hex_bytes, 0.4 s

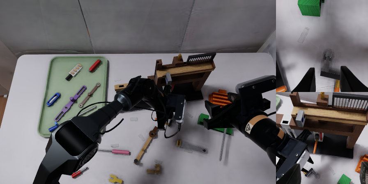R 214 535 216, -25 66 71, 95 1 32, 62. L 134 779 261, 55 83 -10, -20 1 -98, 26. Camera 864, 0 91 41, 100 0 0

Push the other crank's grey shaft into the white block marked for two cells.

8008008008008008005FA64683181F7096D9991BF5
